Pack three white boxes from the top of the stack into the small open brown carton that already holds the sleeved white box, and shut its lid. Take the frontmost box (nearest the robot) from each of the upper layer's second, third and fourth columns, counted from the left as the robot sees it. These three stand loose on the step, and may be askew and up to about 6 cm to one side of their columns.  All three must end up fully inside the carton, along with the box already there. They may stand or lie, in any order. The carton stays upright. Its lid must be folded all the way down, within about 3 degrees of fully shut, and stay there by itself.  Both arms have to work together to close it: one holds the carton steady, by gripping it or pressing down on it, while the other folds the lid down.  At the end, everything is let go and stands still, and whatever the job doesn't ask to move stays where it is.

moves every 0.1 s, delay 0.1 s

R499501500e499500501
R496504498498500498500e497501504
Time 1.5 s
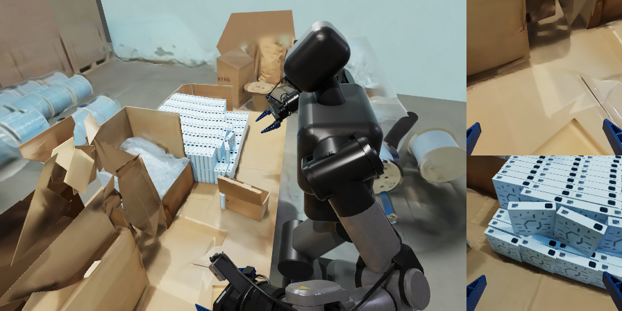C537 R534668531420559488483497598101e633641493 L488671334434557549560500580101e590647324

R492509497496501496500e493503508
R488513495495501494500e490504511
R485515494495502493500e487505514
R482516494495502491500e484506517
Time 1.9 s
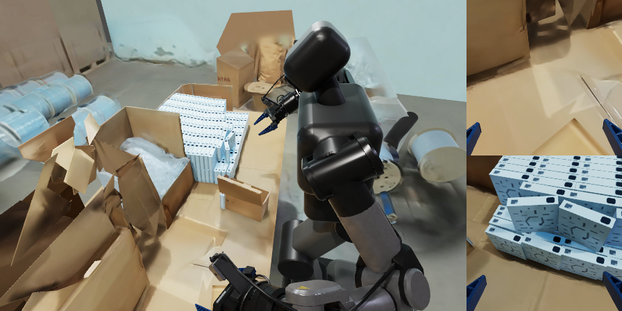C537 R531673530424563486486504599101e629643496 L488671334434557549560500580101e590647324

R480517493495503490500e480506519
R478517495496504490500e478505521
R478516496497505489500e477504521
R478514499498507489500e475502522
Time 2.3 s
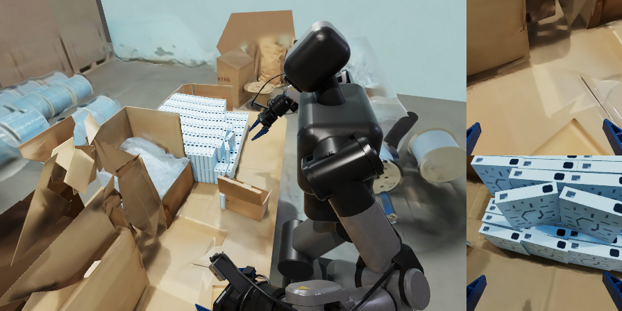C537 R523680528433573486494513599101e622644503 L488671334434557549560500580101e590647324

R477511503499508490500e474501522
R478509506501509491500e474500521
R478505509503511492500e474498519
R479502510504511493500e475497518
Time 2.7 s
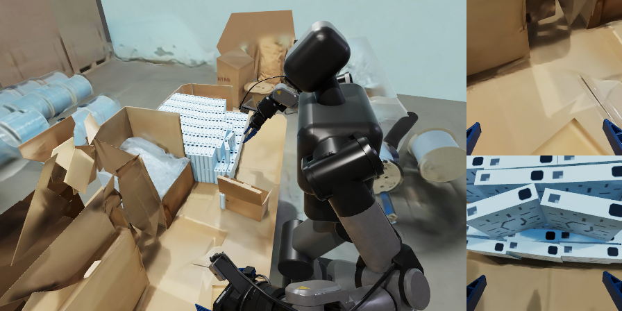C537 R515685531444582495511514598101e612645512 L488671334434557549560500580101e590647324

R480498511505511495500e477496517
R482495513506511497500e479495515
R483494513506510498500e481494513
R485492511505509499500e483495511
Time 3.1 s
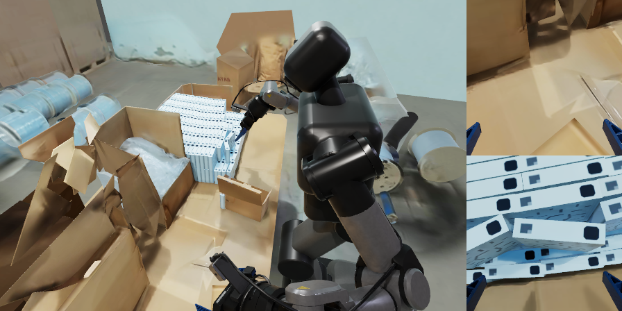C537 R508685536450586510530506595101e603643518 L488671334434557549560500580101e590647324

R488493510505507500500e487495508
R491494508504505500500e491496506
R495496504502503500500e494497504
R498498502e498499502
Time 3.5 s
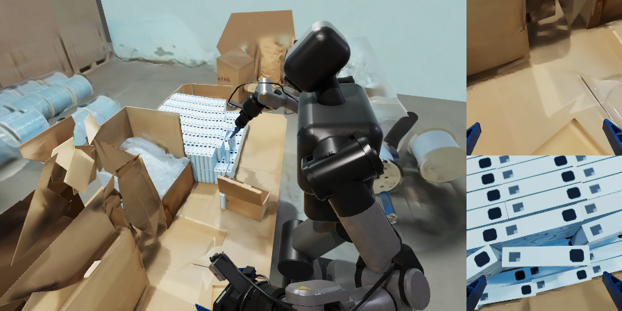C537 R504682540451585520538501592101e598642521 L488671334434557549560500580101e590647324

hold
hold
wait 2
R501505501
R501509502
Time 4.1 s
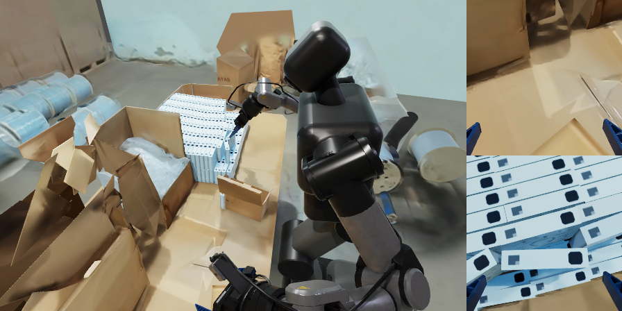C537 R503682540452585521539500592101e598641521 L488671334434557549560500580101e590647324

R502511501e509488507
R502510500e511483510
R504508501
R502508500
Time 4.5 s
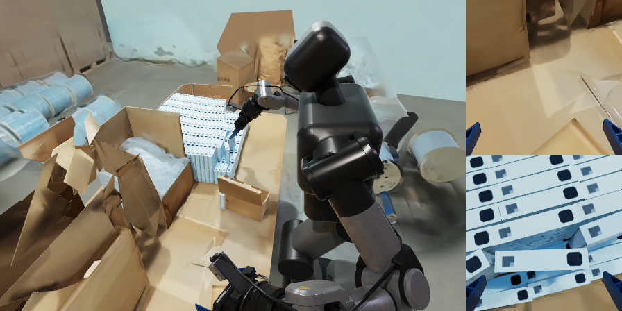C537 R504685541451585521540500592101e600638524 L488671334434557549560500580101e590647324

R501507501e504489506
R500507501e505487508
R502507502
R501507500
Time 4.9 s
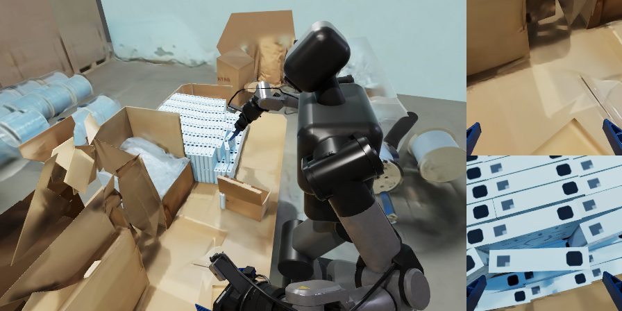C537 R503687541451585521540500592101e601635525 L488671334434557549560500580101e590647324

R501505500
R500504500e502492505
R499504500e501491506
R500504501
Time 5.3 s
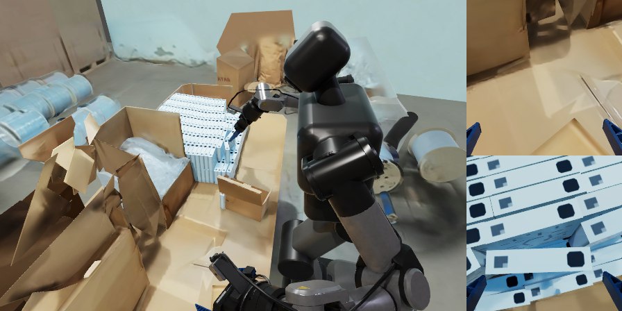C537 R503689542451585521540500592101e601633526 L488671334434557549560500580101e590647324

R499504500
R498504501
R497503501
R498503500
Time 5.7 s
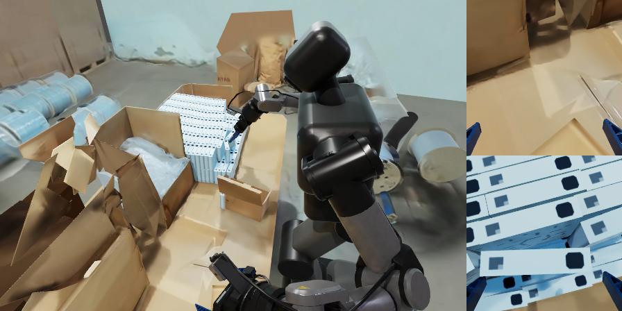C537 R503690542452585521540500592101e601632527 L488671334434557549560500580101e590647324

R497502500e499496503
R496502500e498495504
R496501501
R496501500
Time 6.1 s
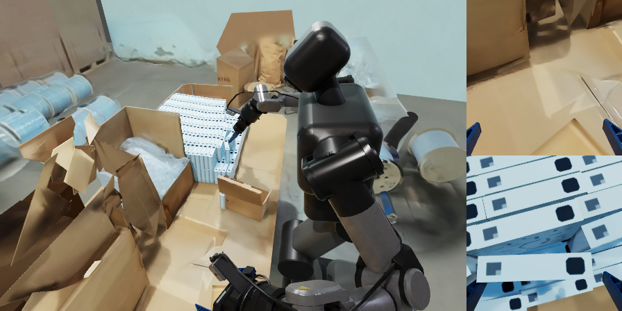C537 R502691543452585521540500592101e600632528 L488671334434557549560500580101e590647324

R497501500
hold
hold
hold
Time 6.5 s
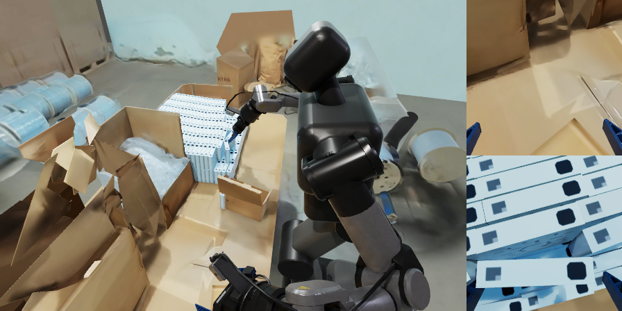C537 R501692543452585521540500592101e599632528 L488671334434557549560500580101e590647324

hold
R500500499500500500460
R500500499500500500460
R500500500500500500460
R500500500500500500460
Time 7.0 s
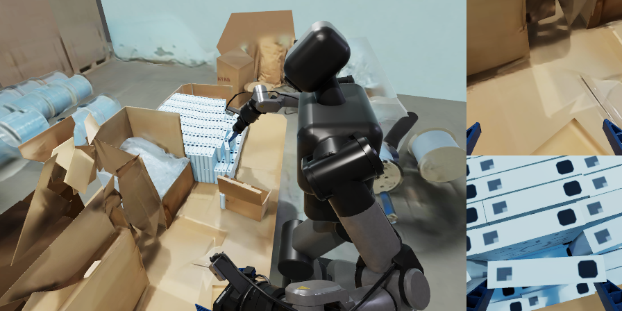C537 R501692543452585521540500592084e599632528 L488671334434557549560500580101e590647324

R500500500500500500460
R500500500500500500460
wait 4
R502497497499499500490e504501499
R509491490498496501490e512501496
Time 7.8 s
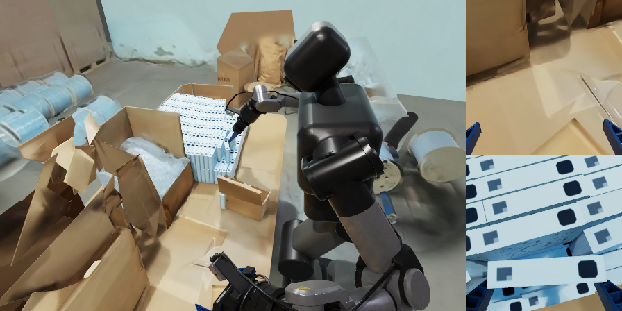C537 R501691543452585521539500592084e600632528 L488671334434557549560500580101e590647324

R519482482496492501490e523502492
R529475478496489501490e531501488
R534468479499488501490e535498486
R539467480501487500490e537495485
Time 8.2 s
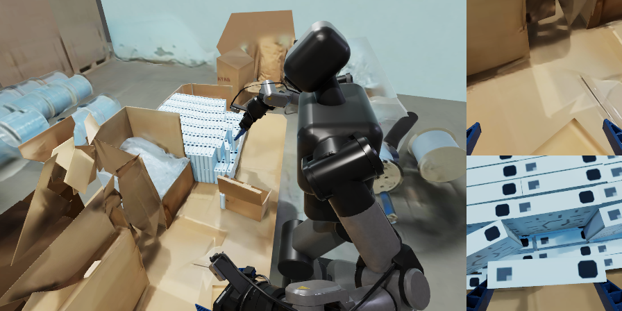C537 R509683535449585510526504596084e608632524 L488671334434557549560500580101e590647324

R538470482503487500490e535493484
R533476487504489500490e529493485
R522486492503493500490e519495490
R510494498e508497496
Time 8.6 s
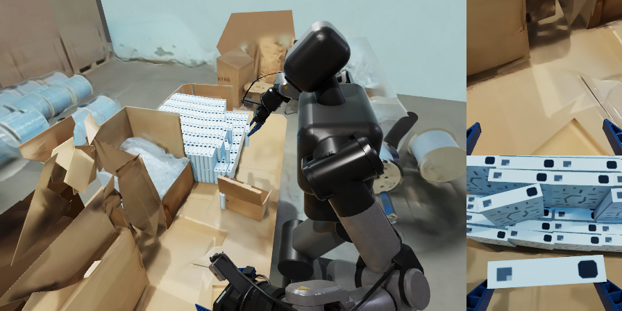C537 R522672528447585504508501600084e620630519 L488671334434557549560500580101e590647324

R503499499
hold
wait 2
R499501496500498499490e498501501
R494505485499494499490e493504502
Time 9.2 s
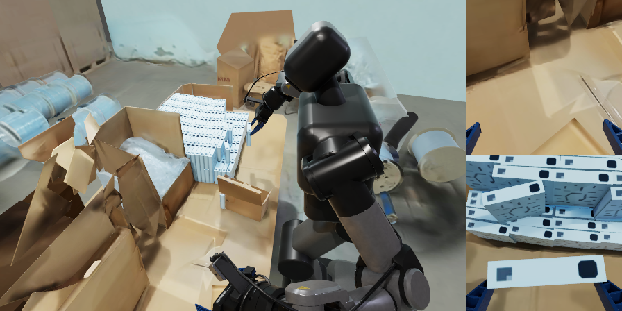C537 R524672527448585504507500600084e621630518 L488671334434557549560500580101e590647324

R487509470498487500490e487509504
R482512455497481500490e480512505
R479513442497476500490e473515506
R480512433497471500490e468516507
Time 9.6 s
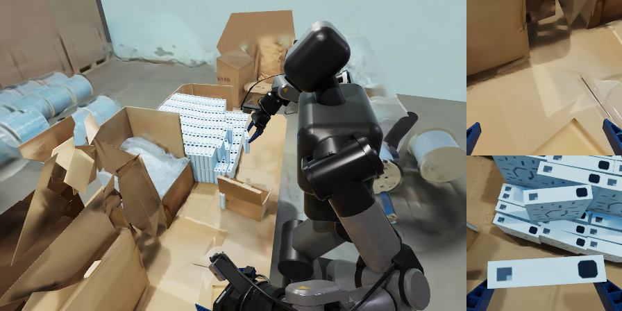C537 R519676514449586491486503599084e616633520 L488671334434557549560500580101e590647324

R483511428498467500490e464515507
R487509427498466501490e462514506
R493507429499465502490e461511505
R500506433501466502490e462509504
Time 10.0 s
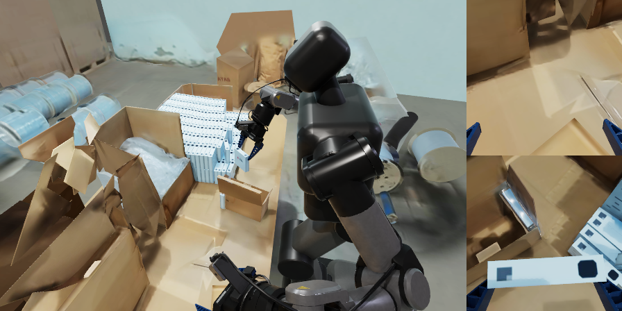C537 R514681485459585466443505582084e602639522 L488671334434557549560500580101e590647324

R506505440502468502490e464506503
R508503450502471502490e467504502
R510503461502475502490e472502502
R508502473501481501490e479500501
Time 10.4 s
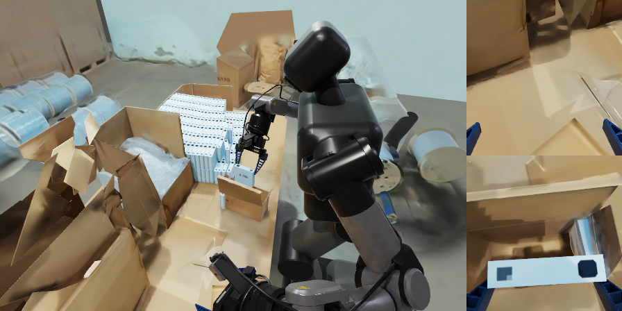C537 R516683464473585454416502554084e590641523 L488671334434557549560500580101e590647324

R506501485501489500490e487500501
R501501495501496500490e495499501
hold
hold
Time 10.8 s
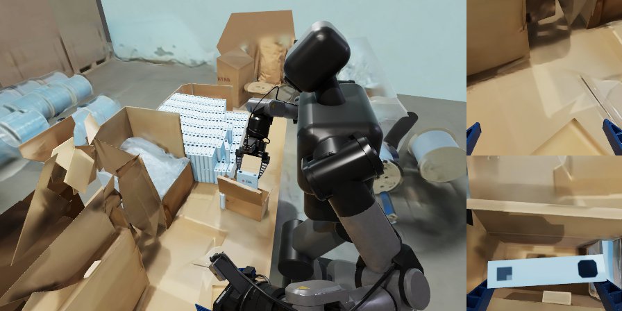C537 R518683456481585451407501538084e584642523 L488671334434557549560500580101e590647324

hold
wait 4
R499501495500501500490
R498502489500503500490
R498502483499503500490e491495504
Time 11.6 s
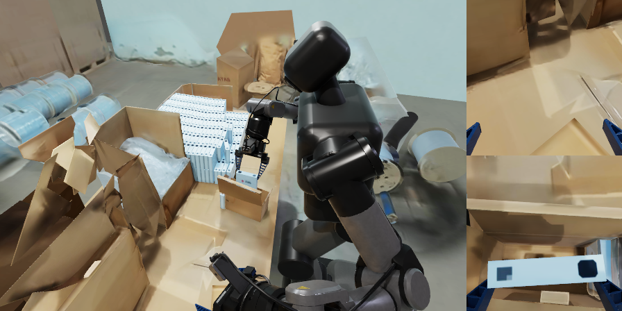C537 R517684456480585452408500539084e583641523 L488671334434557549560500580101e590647324

R499502486e490489509
R499505491501501501490
R498507489501503500490
R500506487499503500490e493496503
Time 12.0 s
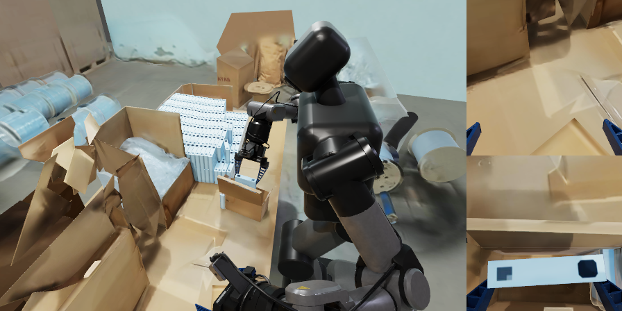C537 R516685452478585453409499542084e581640524 L488671334434557549560500580101e590647324

R500508490e494490507
R501513496
R501511497
R501511498
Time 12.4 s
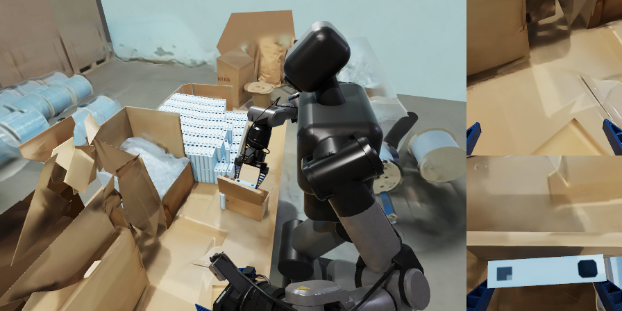C537 R516689448476585453411499545084e579639525 L488671334434557549560500580101e590647324

R501513498e500497503
R502516499e500496503
R501516501
R501515500
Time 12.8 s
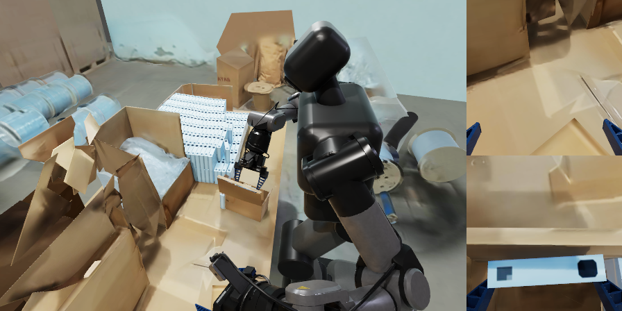C537 R516694448476585453411499545084e580639525 L488671334434557549560500580101e590647324

R502515499
R502514498
R502512498
R501510498
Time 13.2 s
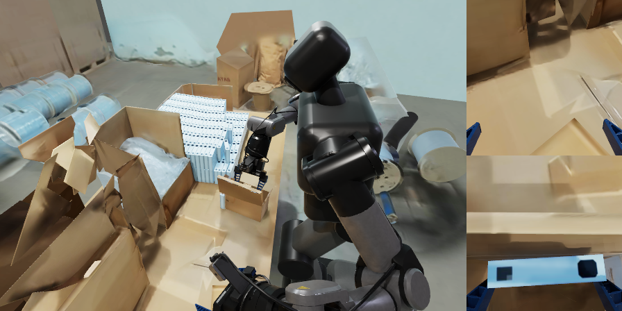C537 R516700448476585453410499545084e581640524 L488671334434557549560500580101e590647324

R501510499
R501510498
R502509498
R501508498
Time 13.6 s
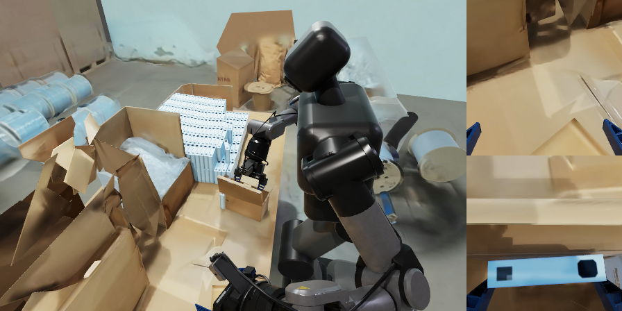C537 R516704448476585453410499545084e582641523 L488671334434557549560500580101e590647324

R501507499
R501506498
R501506498
R501506498
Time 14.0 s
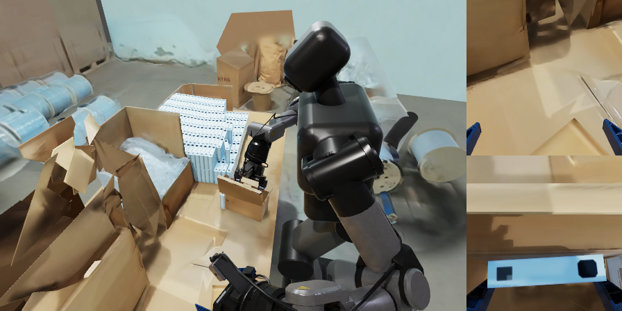C537 R516707448476585453410499545084e582642522 L488671334434557549560500580101e590647324

R501505498
R501504498
R501504498
R501504499
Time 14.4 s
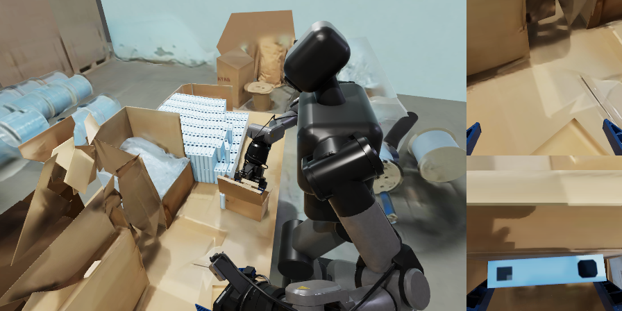C537 R516709448476585453410499545084e583643522 L488671334434557549560500580101e590647324

R502504498
R501504498
R501504498
R501504499
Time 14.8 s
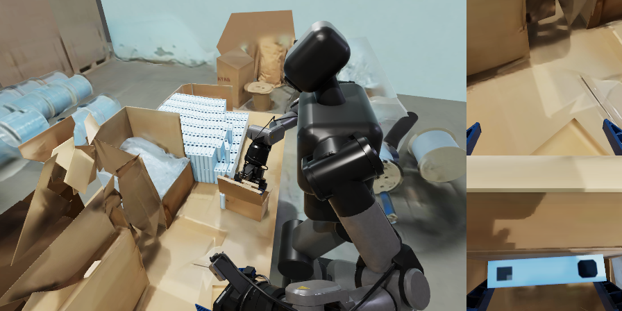C537 R516710448476585453410499545084e583643521 L488671334434557549560500580101e590647324

R501504498
R501504498
R501503498
R501503498
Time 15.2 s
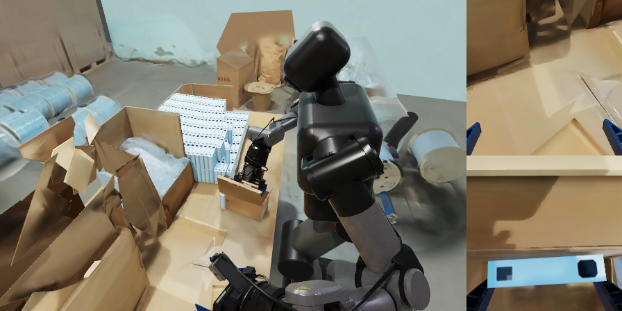C537 R516712448476585453410499545084e583644521 L488671334434557549560500580101e590647324

R501501498
R501500498
hold
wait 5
R500500500500500500518
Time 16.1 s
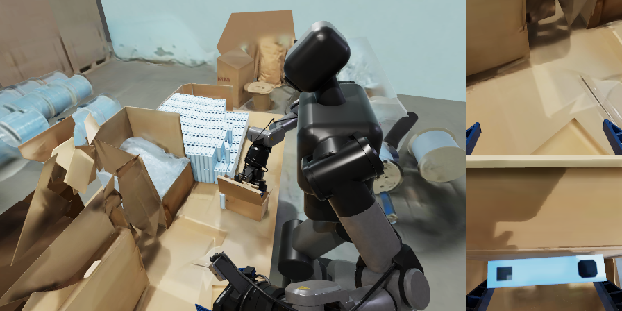C537 R516713448476585453411500545084e583644521 L488671334434557549560500580101e590647324

R500500500500500500518
R500500500500500500516
hold
hold
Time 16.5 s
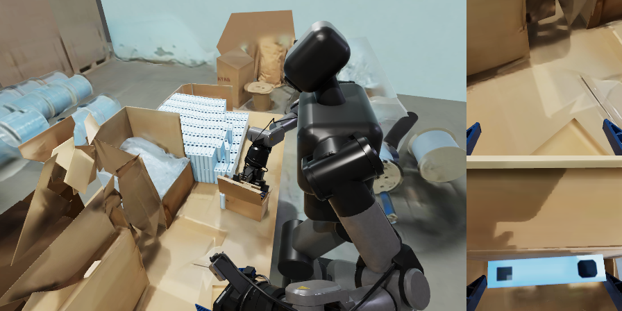C537 R516712448476585453411500545100e583644521 L488671334434557549560500580101e590647324

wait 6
R500492501500502499500e500499501
R499473503500506498500e501495505
R500453507500510499500e502490509
R502445511501511500500e503487511
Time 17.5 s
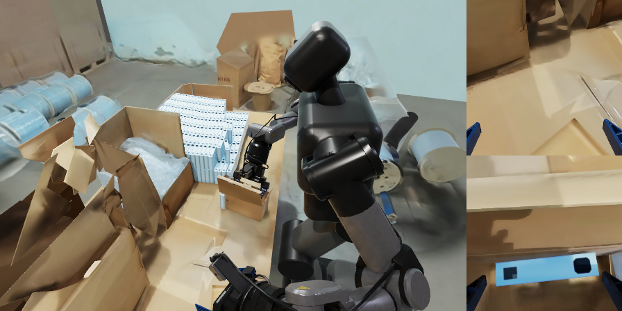C537 R516705448475585454414502551100e583643522 L488671334434557549560500580101e590647324

R506451512502510500500e503487510
R505467509502507501500e502491507
R503486505501503501500e502495504
R501497503
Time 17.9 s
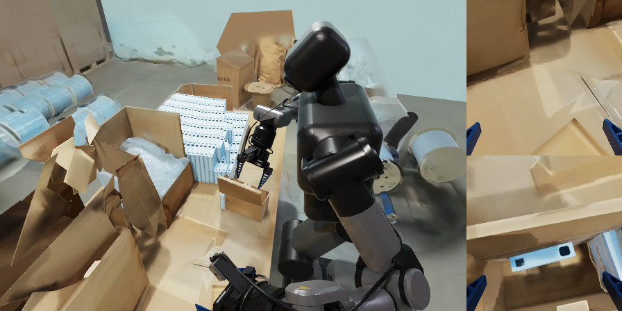C537 R518689452470586459421501561100e584639525 L488671334434557549560500580101e590647324

R500500502
hold
hold
R498502508501503499500e502498502
R492505528502510497500e508493505
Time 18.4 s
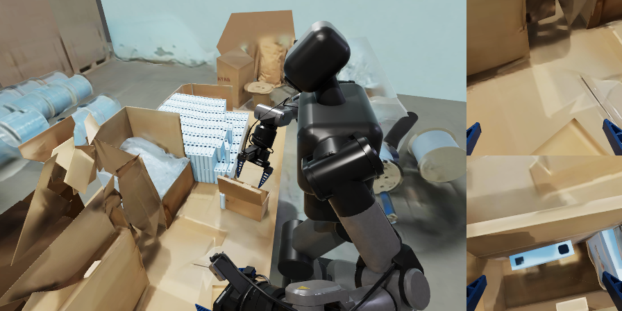C537 R518688453469586460421501562100e585638525 L488671334434557549560500580101e590647324

R485508556502519495500e517486509
R482507581503526494500e524479512
R483502598504531494500e526474513
R487494604504533496500e525470513
